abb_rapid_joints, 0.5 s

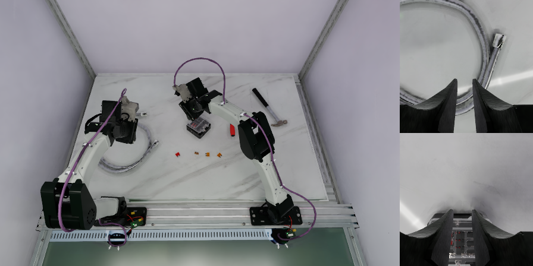R joints 35 134 112 -32 -9 -11, 453 38 48, 38 46 -80, 76 -65 -1, 26. L joints -3 72 53 -38 7 10, 294 276 118, 54 -14 -83, -25 -97 0, 22. Camera -169 5 945, 50 -1 -86, -1 -100 1
T_ROB_R: MoveAbsJ [34.7,134.0,112.4,-32.4,-8.8,-11.1], vmax, fine, tool0;
T_ROB_R: g_MoveTo 26.4;
T_ROB_L: MoveAbsJ [-3.2,72.2,53.3,-37.6,6.7,9.6], vmax, fine, tool0;
T_ROB_L: g_MoveTo 21.9;

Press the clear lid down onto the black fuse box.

T_ROB_R: MoveAbsJ [35.0,133.9,112.6,-30.5,-8.8,-11.3], vmax, fine, tool0;
T_ROB_R: g_MoveTo 26.0;
T_ROB_L: g_MoveTo 22.0;
